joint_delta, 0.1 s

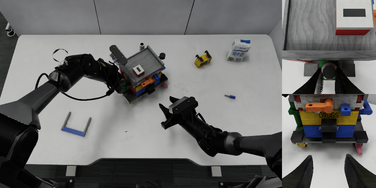R joints 42 94 -22 8 -43 -6, 294 -71 116, 72 54 -43, 60 -80 0, 40. L joints -22 100 -70 -25 40 54, 373 95 146, 29 -41 -86, -82 -57 0, 14. Camera -14 16 840, 43 1 -90, 2 -100 0

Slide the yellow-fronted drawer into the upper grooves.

R500500500500500500499 L501506508496487508486
